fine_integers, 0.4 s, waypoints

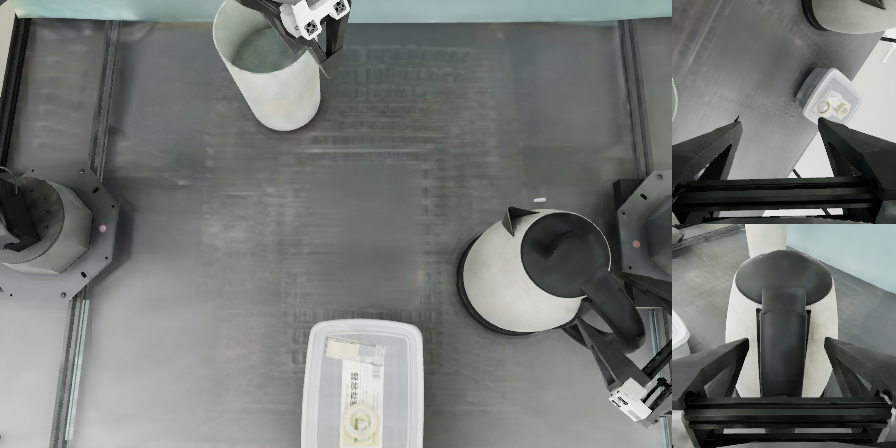R -110 -274 203, 70 67 -26, 70 -72 3, 62. L 124 51 327, -35 -31 -88, -69 -55 47, 64. Camera -167 -3 804, 23 5 -97, 2 -100 -5
-10978,-27368,20326,-20293,-8539,-15713,6209,12385,5083,32705,24163,-11499,-2627,6380

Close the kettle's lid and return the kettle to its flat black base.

-12751,-28720,26564,-20334,-8467,-15531,6336,12405,5093,32677,24153,-11511,-2622,6380
